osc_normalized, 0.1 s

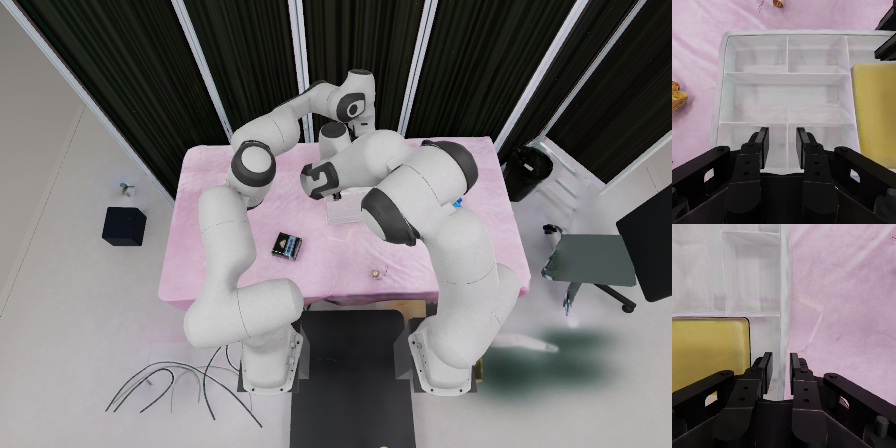R 482 61 231, 0 0 -100, -99 -12 0, 17. L 600 -33 236, -38 -4 -93, -12 99 0, 26. Camera -193 35 1323, 45 2 -89, 1 -100 -2

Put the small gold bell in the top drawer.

[0.000, -0.004, 0.053, 0.008, 0.000, 0.003, 0.60, 0.020, 0.001, 0.043, 0.000, 0.000, 0.000, 0.38]
